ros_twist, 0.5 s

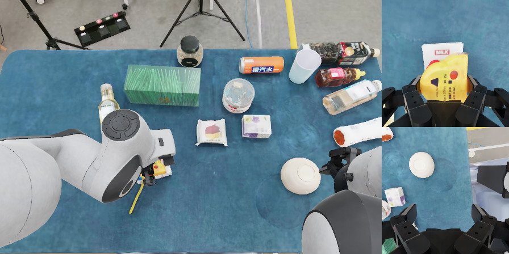R 335 -253 328, 3 0 -100, -100 2 -3, 85. L 396 137 58, -1 0 -100, -92 -38 1, 66. Camera 235 -21 839, 36 7 -93, 15 -99 -1

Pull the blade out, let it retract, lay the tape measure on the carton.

right_twist: {linear: {x: 0.016, y: 0.039, z: -0.025}, angular: {x: 0.20, y: -0.06, z: -0.12}}
right_gripper: {position: 0.085}
left_twist: {linear: {x: -0.001, y: -0.009, z: 0.053}, angular: {x: -0.02, y: 0.04, z: 0.04}}
left_gripper: {position: 0.026}
